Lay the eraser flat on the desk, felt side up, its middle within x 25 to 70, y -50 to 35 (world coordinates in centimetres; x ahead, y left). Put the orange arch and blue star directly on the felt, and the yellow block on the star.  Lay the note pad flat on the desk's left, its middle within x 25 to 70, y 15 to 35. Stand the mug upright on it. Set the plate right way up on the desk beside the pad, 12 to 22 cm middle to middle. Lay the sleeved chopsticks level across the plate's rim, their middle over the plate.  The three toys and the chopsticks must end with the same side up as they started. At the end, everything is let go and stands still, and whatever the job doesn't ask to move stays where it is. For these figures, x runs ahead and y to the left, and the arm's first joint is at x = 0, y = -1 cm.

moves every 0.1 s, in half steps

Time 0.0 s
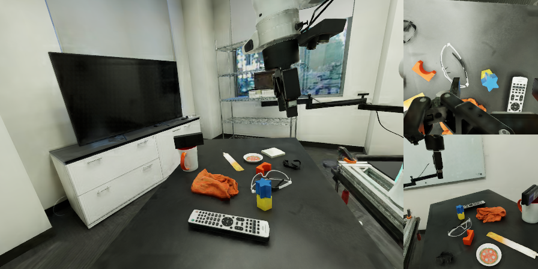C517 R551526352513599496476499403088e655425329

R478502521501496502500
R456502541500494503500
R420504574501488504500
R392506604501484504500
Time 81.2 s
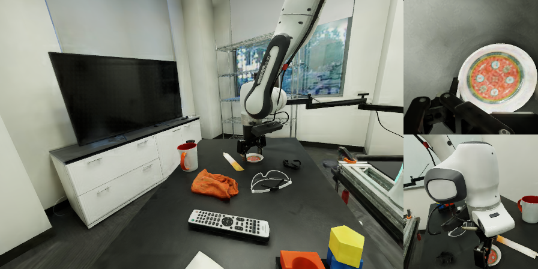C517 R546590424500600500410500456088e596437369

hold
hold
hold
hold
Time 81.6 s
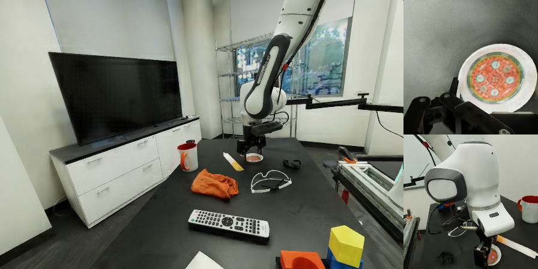C517 R546590424500600500410500456088e596437369

hold
R504500502499500498460
R503500500499500498460
R503500500499500498460
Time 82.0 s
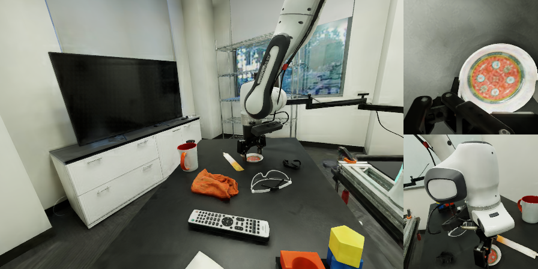C517 R546590424500600500410500456086e596437369

R501502502499500498460
R501500502499500498460
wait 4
R500474500
R498448501
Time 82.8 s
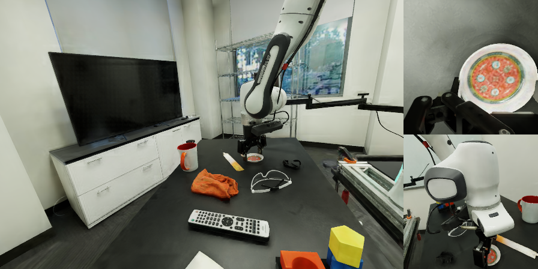C517 R547589424501600499410500457086e597436368

R485420489
R472398478501498502490
R444400446503494500490
R422410418503492500490
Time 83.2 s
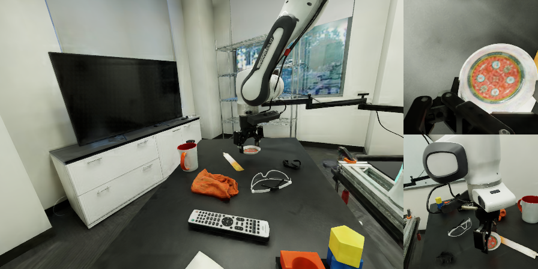C517 R541577420500600499410500456086e601431361

R402438391503490500490
R390462374503490500490
R385482371503488500490
R383494375502488499490
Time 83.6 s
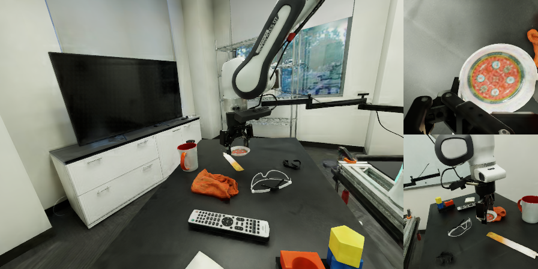C517 R524570399500600499413499451086e601429353

R381500381502488499490
R374502389503490498490
R368508391503490498490
R364512388502490499490
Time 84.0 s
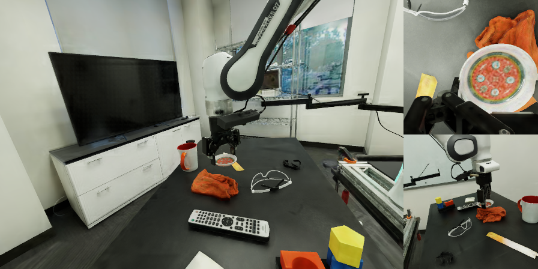C517 R507568379500600499415499447086e595430348

R361516388502488499490
R358518388502488499490
R356518389502488499490
R355518387502490499490
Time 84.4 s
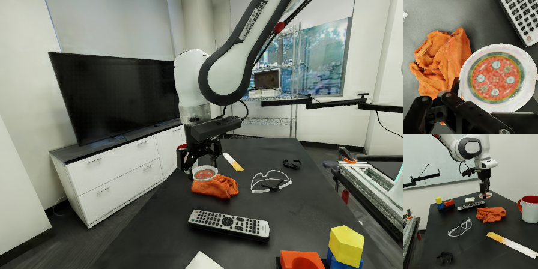C517 R489568359500600499419499442086e586435345

R355522387502490499490
R355528390502490499490
R358542395502490499490
R362554400502490499490
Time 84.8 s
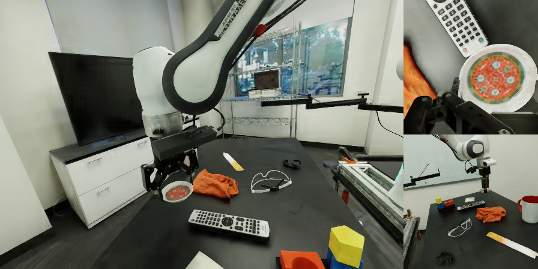C517 R471568340500600500422500438086e575443341

R380578418502492499490
R397596436
R427610466
R449616490
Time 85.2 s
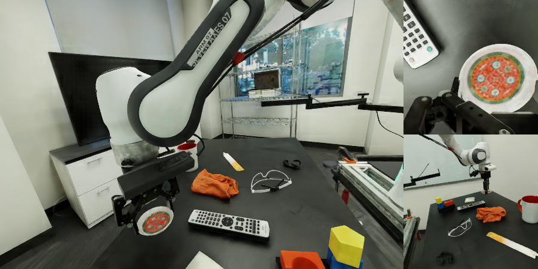C517 R460579329501600500424501435086e564455337

R465596506
R469574512
R471546511
R474526509502498506490
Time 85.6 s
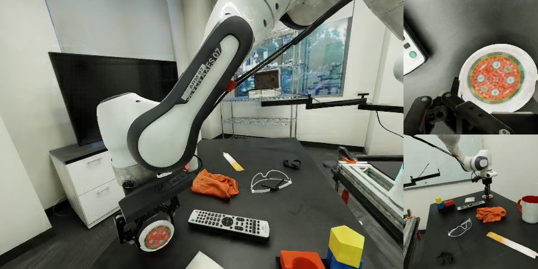C517 R459589329503600500424502435086e559461337

R476516507502498506490
R477514506
R480516507
R482518506
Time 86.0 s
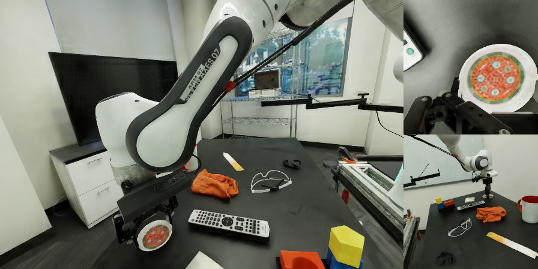C517 R458588329502600500424502435086e559462337

R485518506
R485518506
R485518506
R485518506
R485518506
R486518505
R488514504
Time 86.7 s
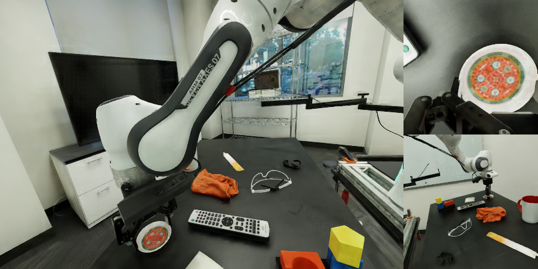C517 R457590329501600501424501435086e559463337

R492508503
R495502503
hold
hold
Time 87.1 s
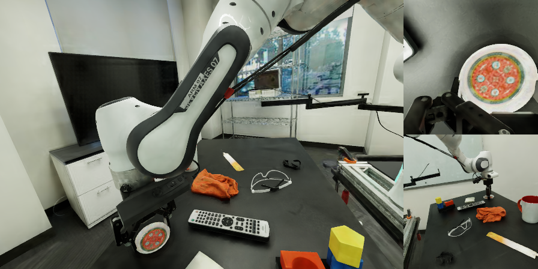C517 R456590329500600501424501435086e558464337

hold
hold
R501502502498502501514
hold
hold
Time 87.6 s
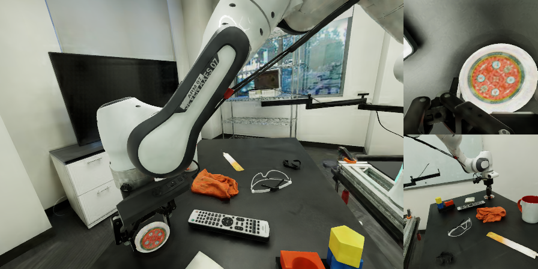C517 R455591330500600501424500435088e558464337

R503500498
R504498495
R504496495
R504496495
R504496495
R504496495
R504496495
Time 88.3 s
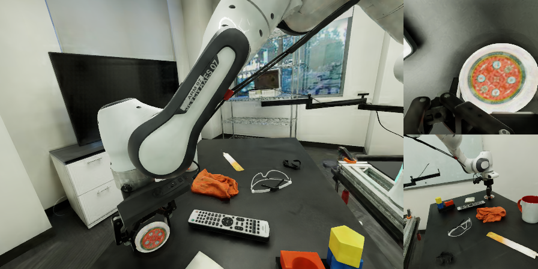C517 R455591330500600500424500435088e558464338

R495488506
R487480519
R486454522
R488434521
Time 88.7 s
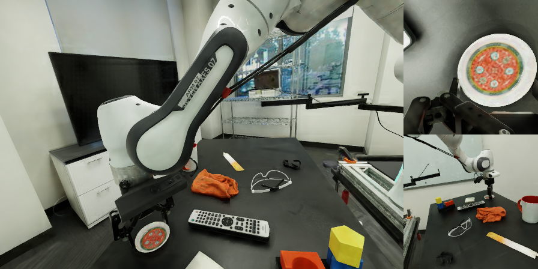C517 R453589332498600500423499436088e558463338

R506406535
R518386549499494496500
R537380586497492495500
R554384616497492495500
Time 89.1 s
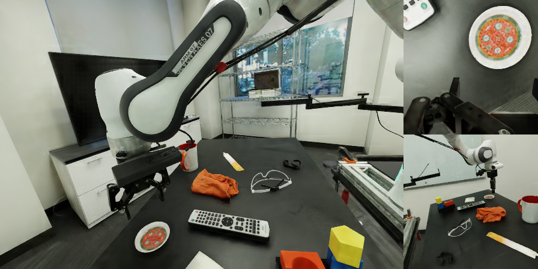C517 R452574341497600502423499436088e563457341

R568404640495492496460
R577422649493492497460
R580438649492490496460
R581446648492490496466
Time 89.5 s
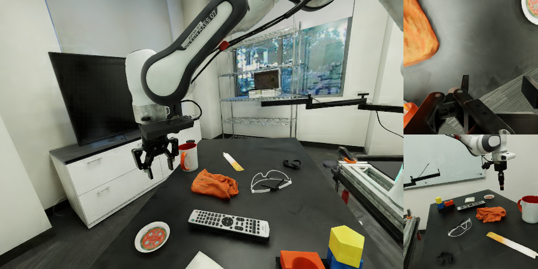C517 R459562367497600501425498434063e570449350

R577450646493490497475
R574448644494490499484
R571448644494490499493
R569448645494490499500
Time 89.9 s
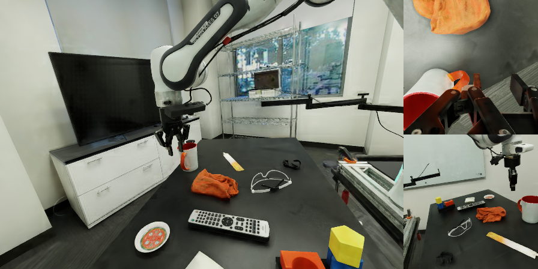C517 R468556393496600500426497432042e577446358

R567450642493490500500
R561452641493490500500
R552462635493490500500
R545472628493490500500
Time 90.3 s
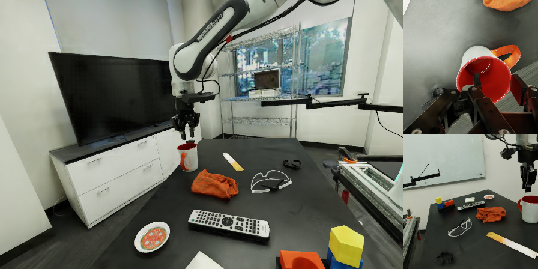C517 R478550416495600499428496431042e581444364

R529496595493492500500
R515518566493492500500
R499524530493494500500
R491520509494494499500
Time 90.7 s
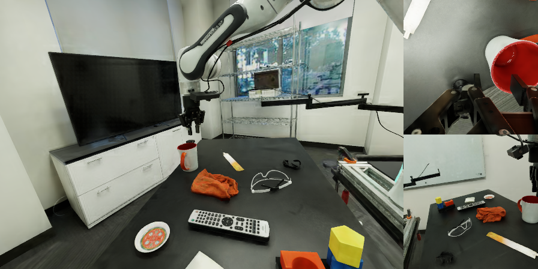C517 R482551428495600498429495430042e582446368

R487508499496494501500
R488498497496494501500
R489496498496494501500
R490496497496496501500
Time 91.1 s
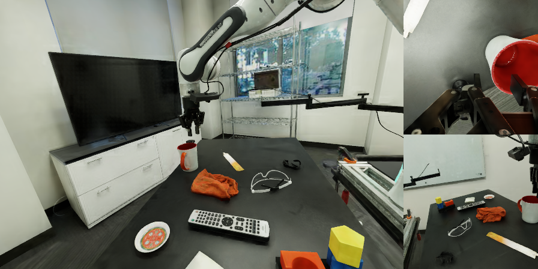C517 R482552428495600498429495430042e582447369

R490498497496496501500
R492498496496496501500
R492498496496496501500
R492498496496496501500
R492498496496496501500
R492498496496496501500
R493498497
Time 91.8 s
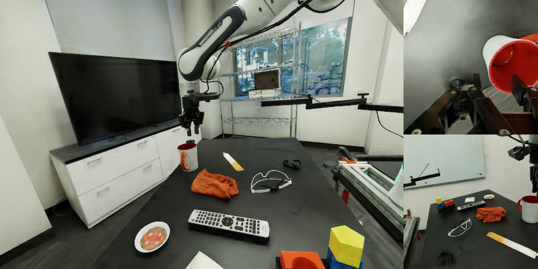C517 R481552427494600496430493429042e581447369

hold
hold
hold
hold
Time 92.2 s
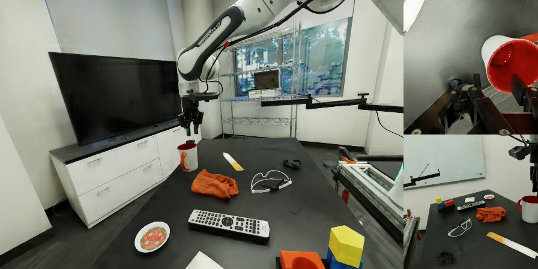C517 R480552427494600496430493429042e581448369

hold
hold
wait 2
R500518500
R499534498499500498500
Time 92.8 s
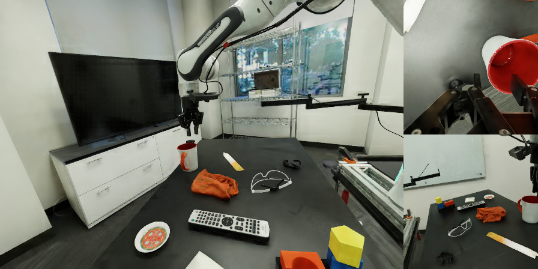C517 R481552427495600495430493429042e580448369

R499550498
R497556500
R493548505
R492540506
